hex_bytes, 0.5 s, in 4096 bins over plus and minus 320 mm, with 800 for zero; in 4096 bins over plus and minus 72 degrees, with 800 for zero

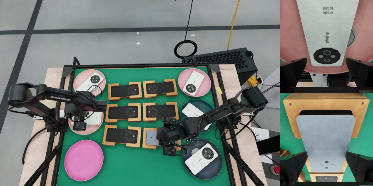R 102 946 182, -41 91 3, -9 0 -100, 73. L -348 948 303, -42 91 0, 0 0 -100, 79. Camera 989, -2 91 42, 100 2 0

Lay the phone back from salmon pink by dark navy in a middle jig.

80F80280A800800800979814800826800800800000
